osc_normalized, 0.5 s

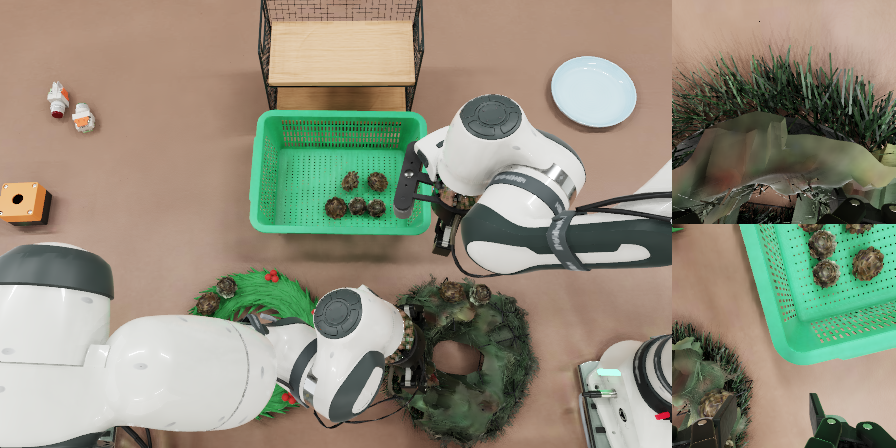R 247 -171 154, -2 -1 -100, 96 -27 -2, 64. L 48 -145 37, -2 -45 -90, 100 -4 0, 89. Camera -83 5 1051, 36 1 -93, -1 -100 -2

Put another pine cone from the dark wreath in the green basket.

[-0.345, -0.240, -0.046, -0.006, 0.001, 0.001, -0.70, 0.000, 0.000, 0.000, 0.000, 0.000, 0.000, -0.99]
